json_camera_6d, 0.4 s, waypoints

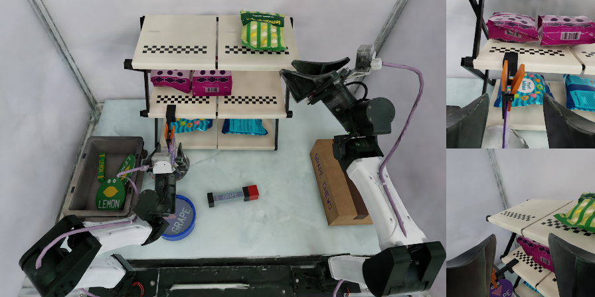R 161 -185 619, -64 -76 -5, 57 -53 63, 59. L -160 -5 808, -3 -96 27, 100 -4 -2, 58. Camera 925, 1 -56 -83
{"right": {"position": [0.161, -0.185, 0.619], "rotation": [0.505, -0.373, -0.778, 0.573, -0.528, 0.626], "gripper": 0.059}, "left": {"position": [-0.160, -0.005, 0.808], "rotation": [-0.030, -0.272, -0.962, 0.999, -0.038, -0.020], "gripper": 0.058}}

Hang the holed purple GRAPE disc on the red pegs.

{"right": {"position": [0.161, -0.185, 0.620], "rotation": [0.506, -0.374, -0.778, 0.574, -0.528, 0.626], "gripper": 0.060}, "left": {"position": [-0.163, 0.006, 0.814], "rotation": [-0.004, -0.287, -0.958, 0.999, -0.034, 0.006], "gripper": 0.058}}
